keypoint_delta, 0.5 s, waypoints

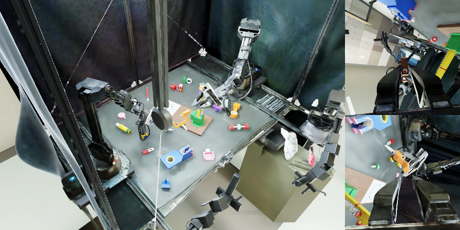R 103 778 835, -81 54 -23, -48 -84 -25, 22. L -8 857 805, 91 28 -30, 15 45 88, 12. Camera 1017, 0 71 71, 100 0 0

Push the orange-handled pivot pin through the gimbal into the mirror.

R466524481494498512491489510 L500500500498494489502505510
